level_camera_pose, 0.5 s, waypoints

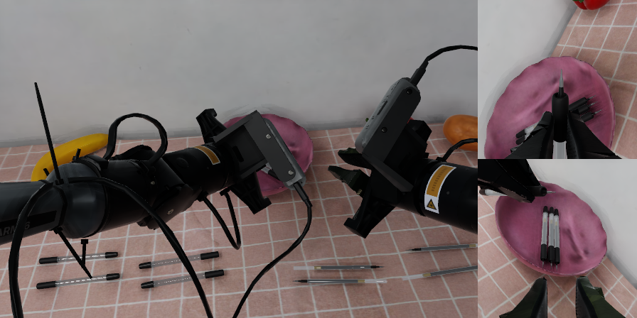R 107 375 350, -50 47 73, 60 -43 68, 17. L 3 397 407, 50 50 71, 47 53 -71, 9. Camera 557, -5 71 70, 100 7 0
R527594337450547573560457568017 L501599352550550571547553429009

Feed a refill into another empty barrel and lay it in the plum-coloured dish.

R538602335473570565538445575017 L502608358533571563512563423005
